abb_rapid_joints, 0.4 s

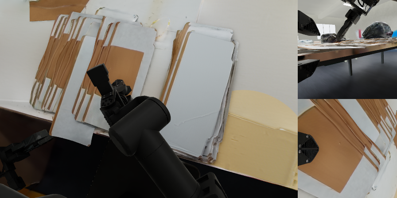R joints -13 -9 52 -113 -37 65 -30, 340 144 47, 47 47 -75, 70 -71 0, 0. L joints 50 24 22 -75 -113 -33 79, 72 330 18, 80 -59 -11, -4 13 -99, 51. Camera 212 -142 719, 16 23 -96, 38 -91 -16
T_ROB_R: MoveAbsJ [-13.1,-9.3,52.3,-112.9,-37.3,65.4,-29.9], vmax, fine, tool0;
T_ROB_R: g_MoveTo 0.0;
T_ROB_L: MoveAbsJ [50.2,24.3,21.8,-74.6,-113.0,-32.8,78.6], vmax, fine, tool0;
T_ROB_L: g_MoveTo 51.5;

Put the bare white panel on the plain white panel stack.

T_ROB_R: MoveAbsJ [-13.3,-10.4,53.0,-112.5,-37.3,64.0,-29.5], vmax, fine, tool0;
T_ROB_L: MoveAbsJ [48.4,25.0,17.9,-74.4,-110.0,-30.5,77.1], vmax, fine, tool0;
T_ROB_L: g_MoveTo 27.9;
